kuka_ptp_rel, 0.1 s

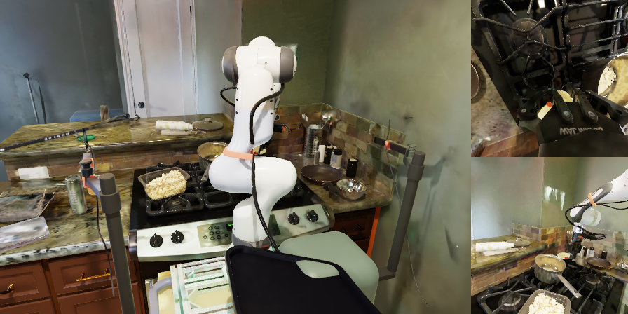R joints -21 7 -3 -119 15 124 -21, 524 -188 137, 4 21 -98, 22 95 21, 31. Camera -775 261 653, 90 -24 -37, -26 -97 0

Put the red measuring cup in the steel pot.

PTP_REL {A1 -0.03, A2 -0.04, A3 0.03, A4 0.04, A5 0.03, A6 -0.06, A7 -0.01}
GRIP(0.0)
